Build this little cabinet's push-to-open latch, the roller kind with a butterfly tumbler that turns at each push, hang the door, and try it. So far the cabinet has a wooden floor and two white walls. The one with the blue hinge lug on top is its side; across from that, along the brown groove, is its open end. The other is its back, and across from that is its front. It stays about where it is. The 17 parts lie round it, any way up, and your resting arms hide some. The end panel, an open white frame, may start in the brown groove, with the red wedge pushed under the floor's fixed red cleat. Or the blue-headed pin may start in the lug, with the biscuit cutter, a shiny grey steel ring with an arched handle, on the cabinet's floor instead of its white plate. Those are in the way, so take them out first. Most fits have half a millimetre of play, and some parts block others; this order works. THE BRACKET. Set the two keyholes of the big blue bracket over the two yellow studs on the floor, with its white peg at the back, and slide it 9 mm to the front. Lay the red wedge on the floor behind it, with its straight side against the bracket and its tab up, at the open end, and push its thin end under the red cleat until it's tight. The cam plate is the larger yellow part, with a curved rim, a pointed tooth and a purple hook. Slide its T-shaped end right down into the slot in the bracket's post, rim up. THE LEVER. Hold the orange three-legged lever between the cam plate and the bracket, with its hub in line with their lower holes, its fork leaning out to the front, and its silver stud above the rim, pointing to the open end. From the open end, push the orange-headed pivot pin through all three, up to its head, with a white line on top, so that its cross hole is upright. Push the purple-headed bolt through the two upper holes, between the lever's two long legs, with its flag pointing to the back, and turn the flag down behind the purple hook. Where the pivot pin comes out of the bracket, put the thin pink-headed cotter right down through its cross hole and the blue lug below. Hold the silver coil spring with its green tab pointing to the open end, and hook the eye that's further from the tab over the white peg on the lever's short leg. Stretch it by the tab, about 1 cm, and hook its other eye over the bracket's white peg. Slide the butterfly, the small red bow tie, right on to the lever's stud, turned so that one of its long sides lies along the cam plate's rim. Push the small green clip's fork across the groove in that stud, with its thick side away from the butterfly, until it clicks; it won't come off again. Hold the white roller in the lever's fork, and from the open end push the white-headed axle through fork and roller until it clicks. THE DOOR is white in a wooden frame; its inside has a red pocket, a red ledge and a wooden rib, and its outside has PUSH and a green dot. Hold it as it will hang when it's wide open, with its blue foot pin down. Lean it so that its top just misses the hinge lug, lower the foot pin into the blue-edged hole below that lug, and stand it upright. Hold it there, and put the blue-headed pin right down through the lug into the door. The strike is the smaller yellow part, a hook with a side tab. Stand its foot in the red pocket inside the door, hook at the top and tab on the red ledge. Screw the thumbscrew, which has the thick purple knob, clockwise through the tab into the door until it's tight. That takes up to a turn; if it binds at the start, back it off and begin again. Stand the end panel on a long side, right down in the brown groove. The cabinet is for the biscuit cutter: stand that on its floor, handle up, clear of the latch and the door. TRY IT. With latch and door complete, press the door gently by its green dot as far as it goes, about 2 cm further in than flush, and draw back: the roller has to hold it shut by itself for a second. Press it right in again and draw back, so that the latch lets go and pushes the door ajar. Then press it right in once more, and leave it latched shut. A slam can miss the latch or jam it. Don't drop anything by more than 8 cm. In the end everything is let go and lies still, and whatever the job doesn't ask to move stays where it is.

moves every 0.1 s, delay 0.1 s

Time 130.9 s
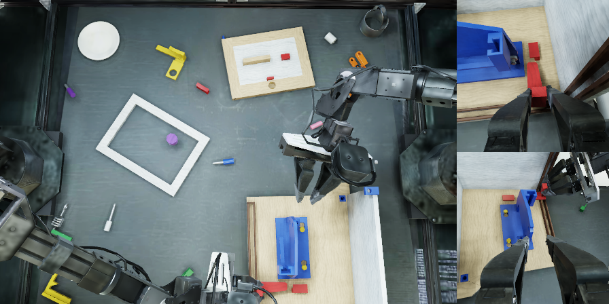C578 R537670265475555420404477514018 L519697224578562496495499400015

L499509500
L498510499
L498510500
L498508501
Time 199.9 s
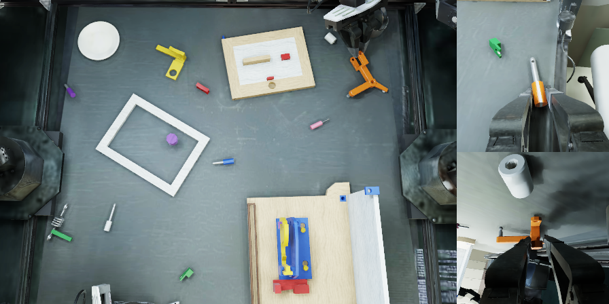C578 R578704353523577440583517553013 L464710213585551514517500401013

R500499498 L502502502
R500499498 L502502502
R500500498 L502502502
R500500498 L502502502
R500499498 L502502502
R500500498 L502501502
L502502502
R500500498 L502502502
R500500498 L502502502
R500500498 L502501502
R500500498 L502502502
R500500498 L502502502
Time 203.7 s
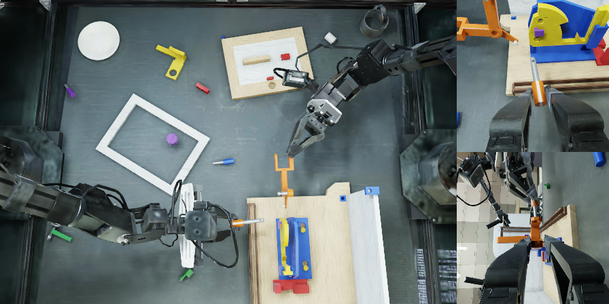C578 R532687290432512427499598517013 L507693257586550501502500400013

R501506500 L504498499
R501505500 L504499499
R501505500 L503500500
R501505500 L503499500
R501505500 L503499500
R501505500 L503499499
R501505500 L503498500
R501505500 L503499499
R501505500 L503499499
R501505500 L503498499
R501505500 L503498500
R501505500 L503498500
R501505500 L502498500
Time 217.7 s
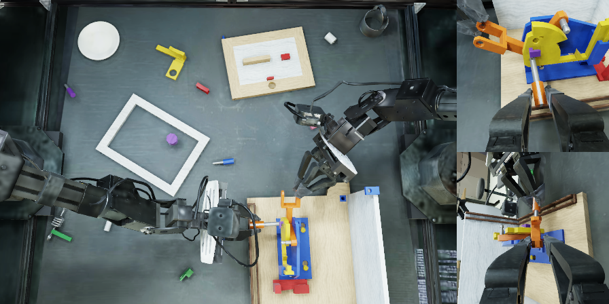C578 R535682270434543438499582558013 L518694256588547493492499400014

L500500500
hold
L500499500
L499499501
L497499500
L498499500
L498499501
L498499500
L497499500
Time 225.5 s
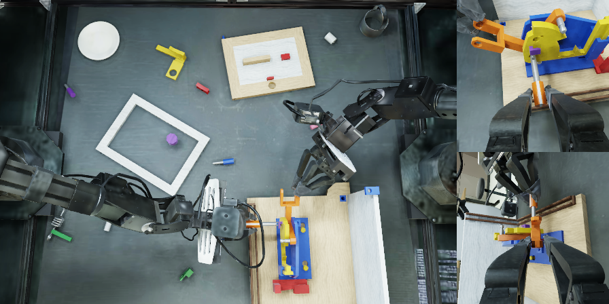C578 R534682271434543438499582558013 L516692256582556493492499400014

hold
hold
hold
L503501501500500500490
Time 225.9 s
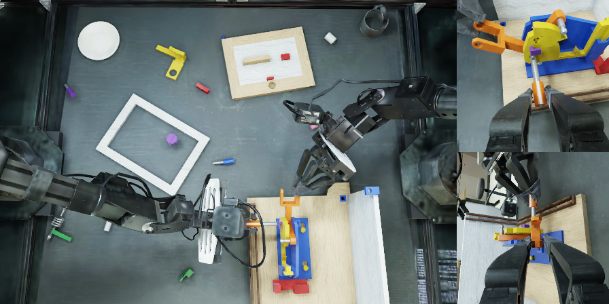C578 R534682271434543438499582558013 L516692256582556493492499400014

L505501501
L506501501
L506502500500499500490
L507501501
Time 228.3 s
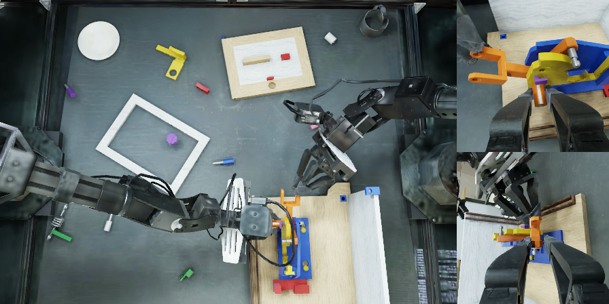C578 R534682271435543438499582558013 L526693257582557493492498400013

L498500500
L497500500
L497500500
L498500501
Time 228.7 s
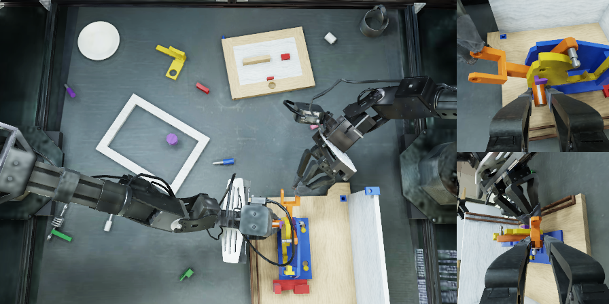C578 R534682271435543438499582558013 L526693257582557492492498400013

L498501500
L496501501501500500514
L494500500
L495501501500500500506
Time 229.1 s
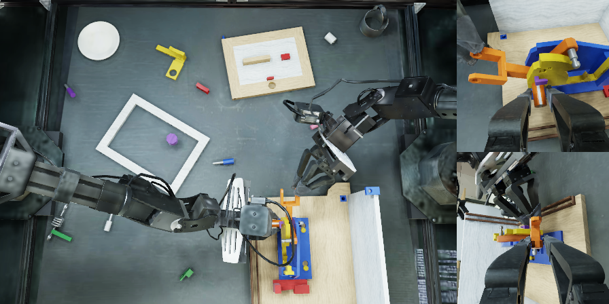C578 R534682271434543438499582558013 L526692257582557493492498400019

L494502500
L494502499
L495502500
L495502500
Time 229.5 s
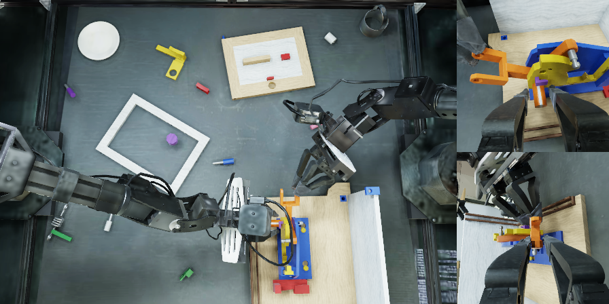C578 R534682271434543438499582558013 L526692257582556493492498400022

L495502500
L489498501
L484495501
L475489501
L469485500
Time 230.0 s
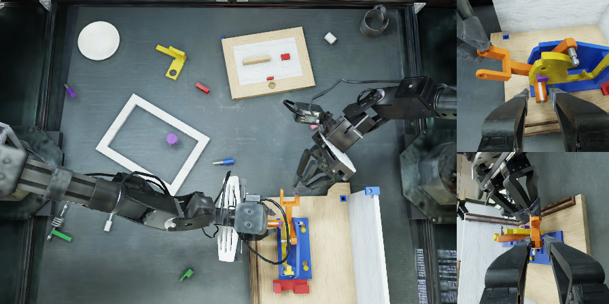C578 R534682271434543438499582558013 L524690258582556493493498400022

L476490499
L485498496
L491505497
L493505497
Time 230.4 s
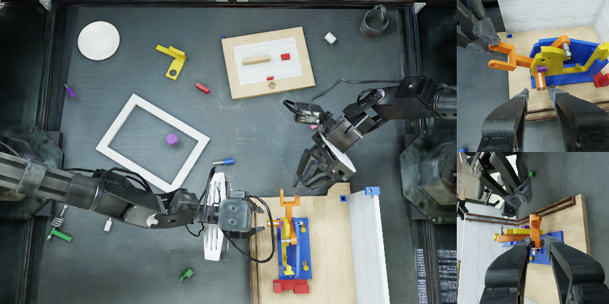C578 R534682271434543438499582558013 L518686258583556493494497400022

L494505497
L494505497
L493505496
L493505497
L494505497
L494506497
L494506497
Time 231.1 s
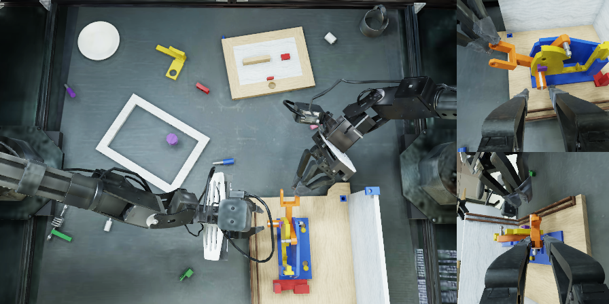C578 R534682271434543438499582558013 L518686258583556493494497400022

L494506497
L494506496
L494505496
L494506497
L494506497
L494505496
L494506497
L494506497
L494505496
L494505496
L494506497
L494506497
L494506497
L494506496
L487506503501497504500
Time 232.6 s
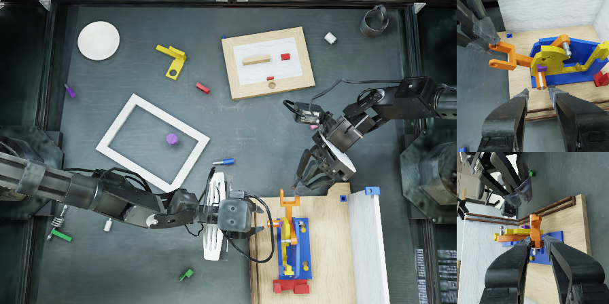C578 R534682271434543438499582558013 L518686258583556493493498400022

L481505509502492505500
L468505520501483507500
L458507529501477509500
L448510534501473512500
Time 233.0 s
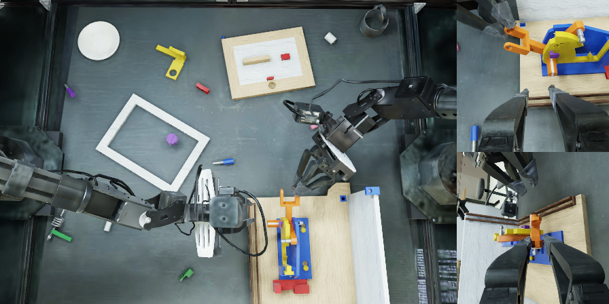C578 R534682271434543438499582558013 L510686265579561508509502400022

L443513537502471515500
L439515537502470516500
L438515537502470516500
L438514537503471516504
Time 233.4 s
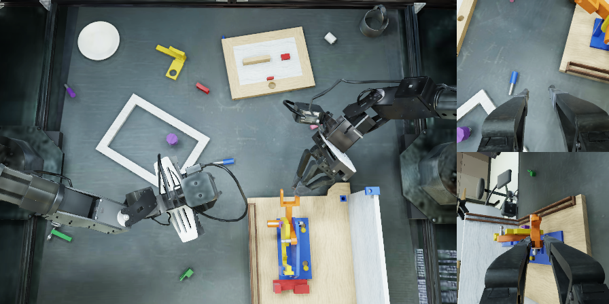C578 R534682271434543438499582558013 L494688277563570533540507409022

L438514537503471516500
L439513538504472516505
L438514540504471516500
L438512541504470515500
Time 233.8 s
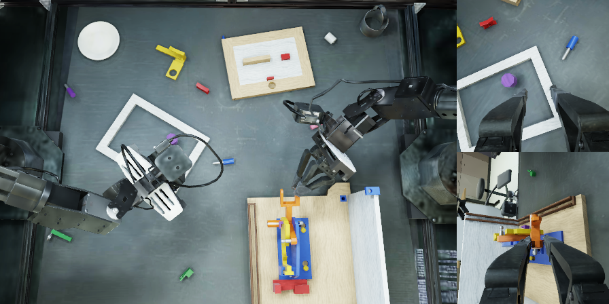C578 R534682271434543438499582558013 L474691289535577553567519428026

L438512541504470515500
L439511540504470515500
L438511540504469516500
L437511540504469516500
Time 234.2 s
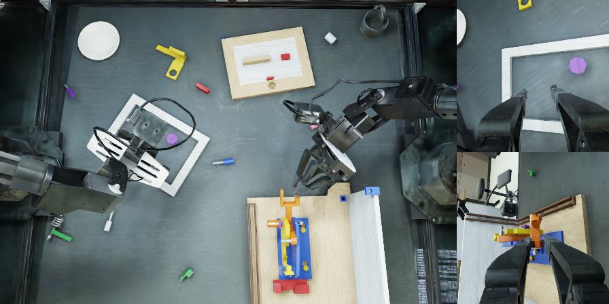C578 R534682271434543438499582558013 L452693305497577563585535461027

L437512539504470517500
L436512538504470517500
L435511536504469517500
L443510531503473515500
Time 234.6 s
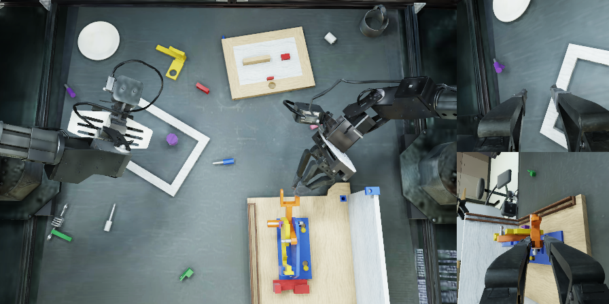C578 R534682271434543438499582558013 L432695318461571558586550496027

L451508525503478513500
L468507513501487510500
L482505505501495506500
L490504500500499504500
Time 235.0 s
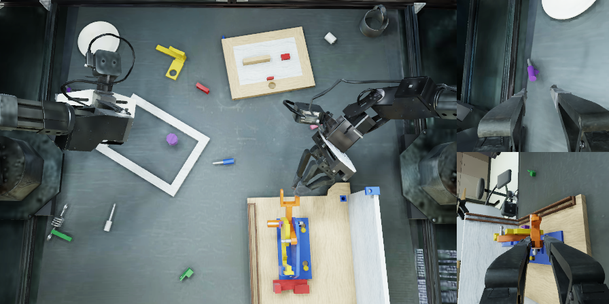C578 R534682271434543438499582558013 L422697325445566551581558513027

L493504499500500504500
L493504499500500504500
L493504499500500504500
L493504499500500503500
L493504499500500503500
L493504499500500503500
L494503499500500503500
L493504499500500503500
L493504499500500503500
L494504499500500503500
L494503499500500503500
L494503499500500503500
L494503499500500503500
L494503499500500503500
L494503499500500503500
L495503499
L496502500
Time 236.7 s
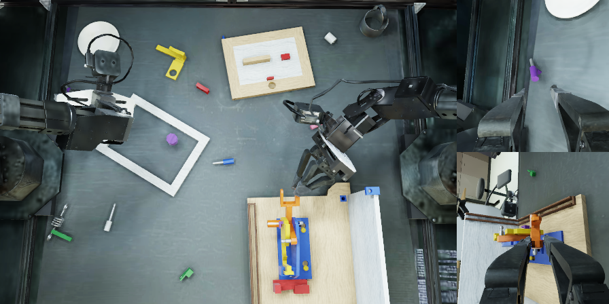C578 R534682271434543438499582558013 L421697325443565550580559513027

L498501500
hold
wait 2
L494506505501495501500
L489510508502492501500
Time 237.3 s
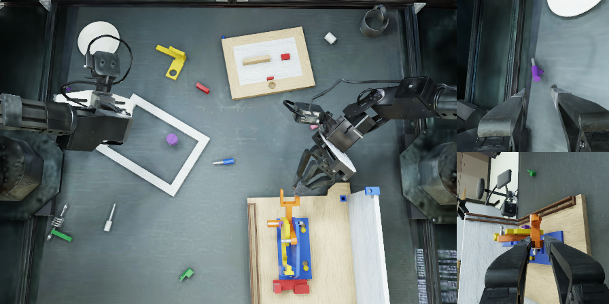C578 R534682271434543438499582558013 L420698325442564550579560514027

L490510508501492501500
L491509508501494501500
L492508506500496500500
L492508506500497500500
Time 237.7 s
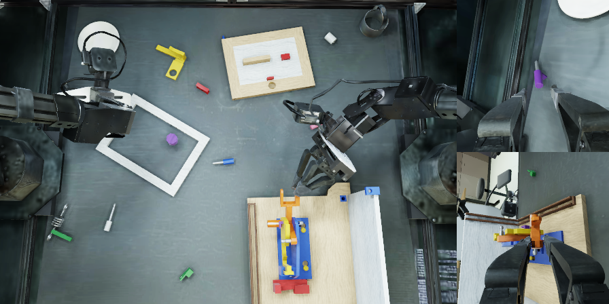C578 R534682271434543438499582558013 L417701328437563546576561522027

L494506505
L494505504
L494505504
L494505504
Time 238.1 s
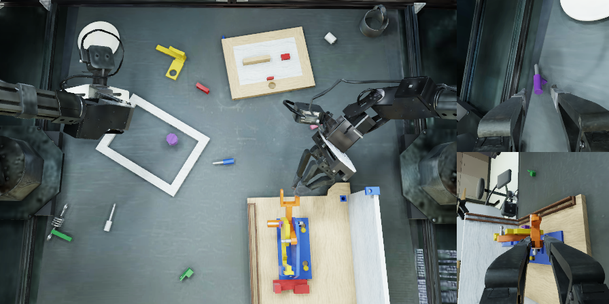C578 R534682271434543438499582558013 L415703329437562546576561523027

L493506504
L495504503
L497502502
L498501501
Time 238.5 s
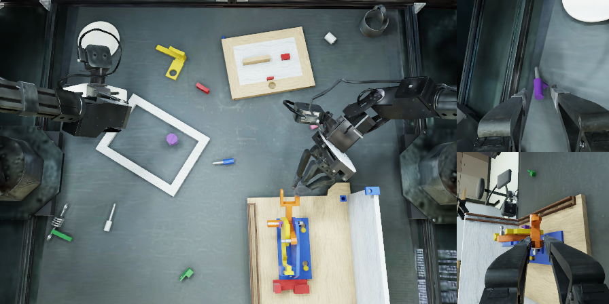C578 R534682271434543438499582558013 L414704330437562546576561523027

hold
L498501500
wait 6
L498502500
L497504502
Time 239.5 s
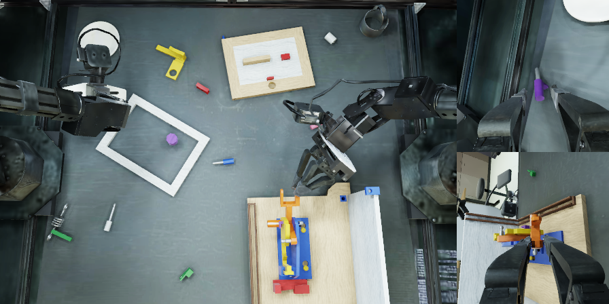C578 R534682271434543438499582558013 L413705330437563545576561523027

L494505502500499500500
L494505502
L496504502500499500495
L499502501500500500495
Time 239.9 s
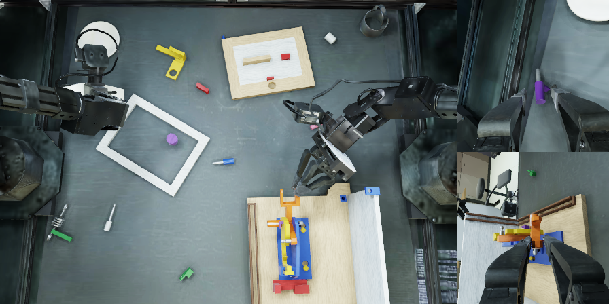C578 R534682271434543438499582558013 L412706331436563544576561524027

L500500500500500500490
L500500500500500500490
L500500500500500500490
L500500500500501501492
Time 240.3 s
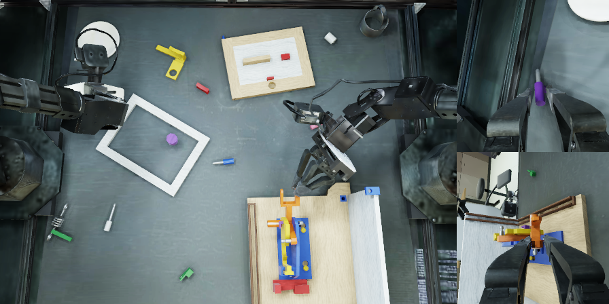C578 R534682271434543438499582558013 L411706331436563544576560524015

L500500500500500500494
L500500500500500500495
L500500500500500500495
L500500500500500500495
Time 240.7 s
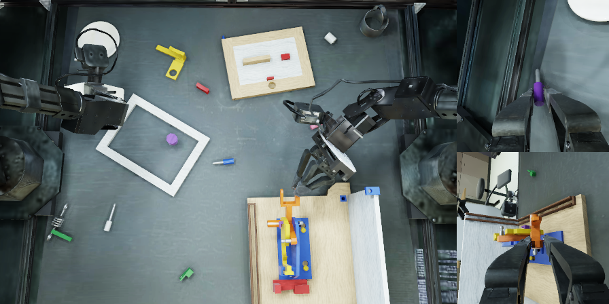C578 R534682271434543438499582558013 L411707331436563544576561524010

L500500500500500500505
hold
hold
hold
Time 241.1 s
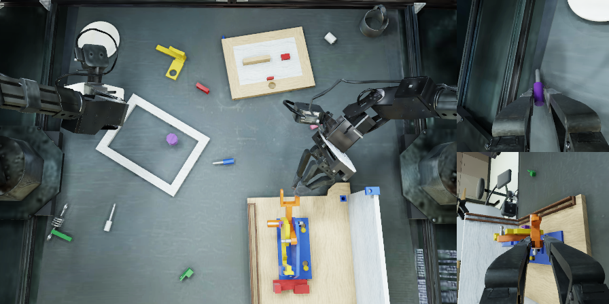C578 R534682271434543438499582558013 L411707331436563544576561524010

L503483498500502499500
L506466496500503498500
L526468482500513490500
L544479469500521483500
L556488459499528479500
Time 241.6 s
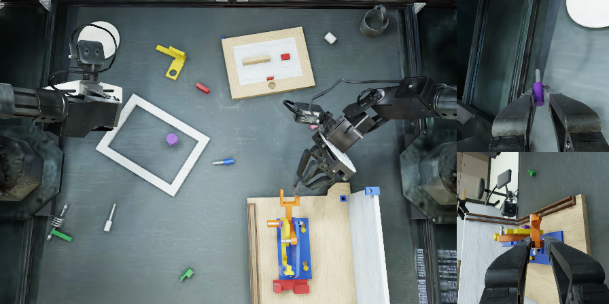C578 R534682271434543438499582558013 L416698328444567549581555518010

L557491457499529478500
L556492456498529477500
L556492456498529477500
L557492456499529477500
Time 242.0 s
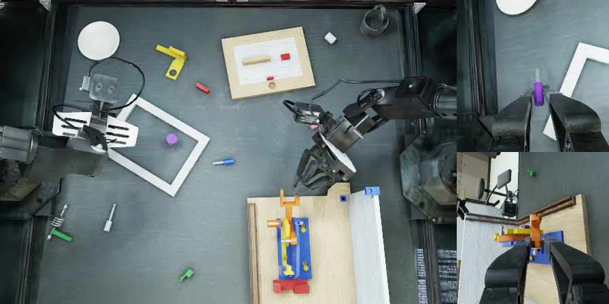C578 R534682271434543438499582558013 L437695311488578562594528483010

L558491456499529477500
L558491456499529477500
L557490456499529477500
L558489455500530478500
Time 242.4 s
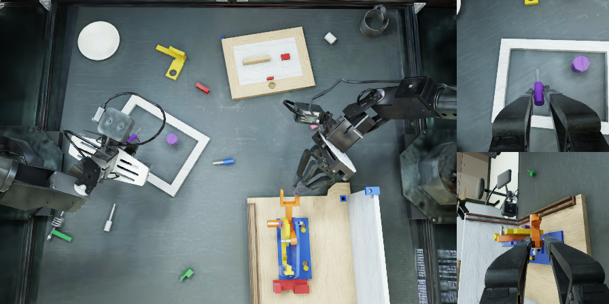C578 R534682271434543438499582558013 L454693298525577559590505456010

L559487454500530477500
L558488453501530478500
L557489452501531478500
L555490451502531479500
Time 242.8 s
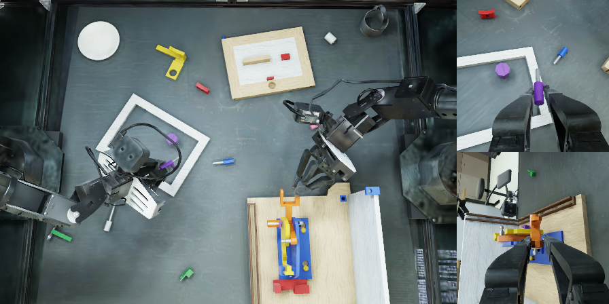C578 R534682271434543438499582558013 L474690284563564543569480430010

L553490451502530480500
L551490451503530481500
L552489451503530480500
L554488453502529480500
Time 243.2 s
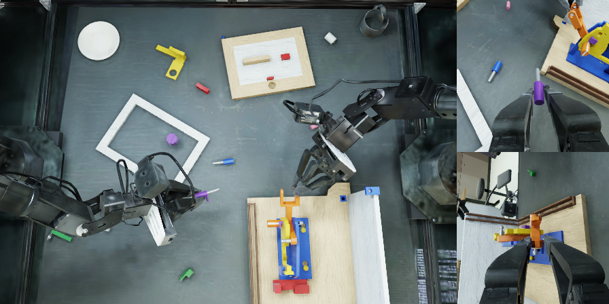C578 R534682271434543438499582558013 L491688268587546518536467413010

L556488454502528480500
L553489468502519486500
L550489483502510491500
L533490493501504495500
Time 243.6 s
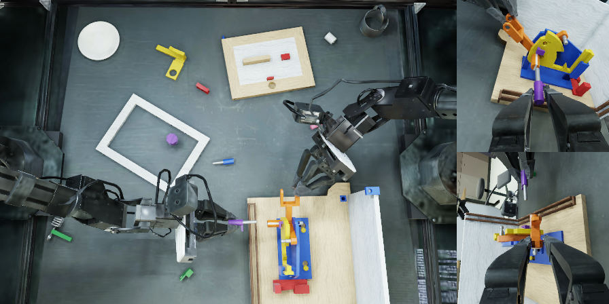C578 R534682271434543438499582558013 L508688256595530494506463407010

L518490496501502497500
L509491496
L507490497500501497500
L506491498
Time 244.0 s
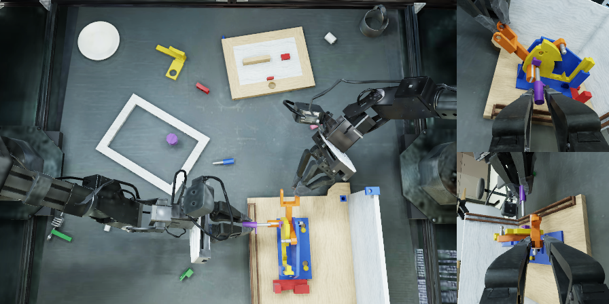C578 R534682271434543438499582558013 L513688256595530492503464407010

L506490499500500497500
L506490498
L506489498500500497500
L506490498
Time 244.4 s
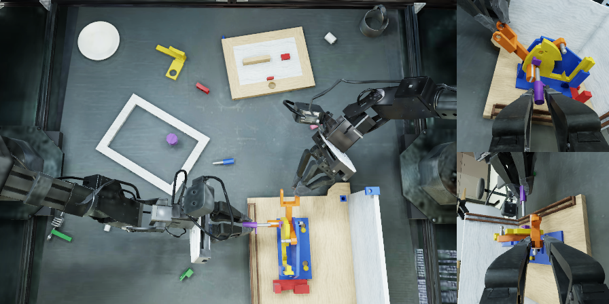C578 R534682271434543438499582558013 L513688256595530492503463407010

L506489498501500497500
L506490498501500497500
L506489498500500497500
L505490497
L505490497501501497500
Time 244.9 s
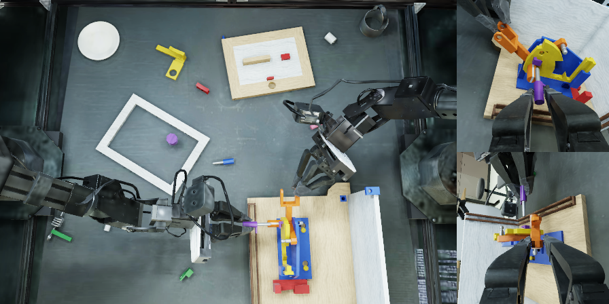C578 R534682271434543438499582558013 L514688256595530492504463407010

L506490497501501497500
L506490497500501497500
L506490498
L506490498
L505490498
